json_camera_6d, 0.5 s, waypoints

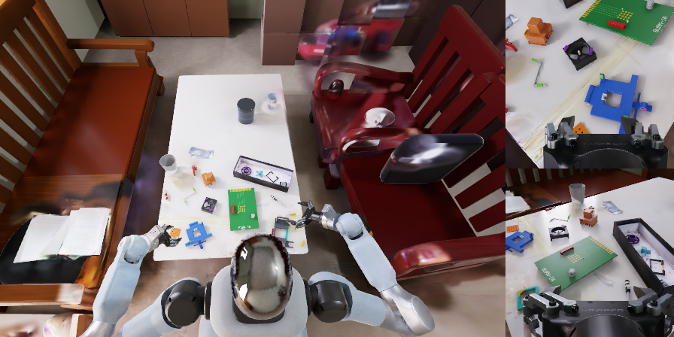R 188 206 1270, -68 -7 73, 56 -70 45, 103. L -366 310 1277, 29 4 96, 65 73 -22, 68. Camera 1383, 2 -53 -85
{"right": {"position": [0.188, 0.206, 1.270], "rotation": [-0.481, -0.714, -0.509, 0.557, -0.697, 0.452], "gripper": 0.103}, "left": {"position": [-0.366, 0.310, 1.277], "rotation": [0.707, -0.684, -0.183, 0.647, 0.729, -0.225], "gripper": 0.068}}

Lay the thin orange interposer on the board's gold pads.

{"right": {"position": [0.158, 0.180, 1.275], "rotation": [-0.525, -0.651, -0.548, 0.427, -0.759, 0.492], "gripper": 0.103}, "left": {"position": [-0.383, 0.308, 1.298], "rotation": [0.872, -0.476, -0.115, 0.423, 0.851, -0.310], "gripper": 0.067}}
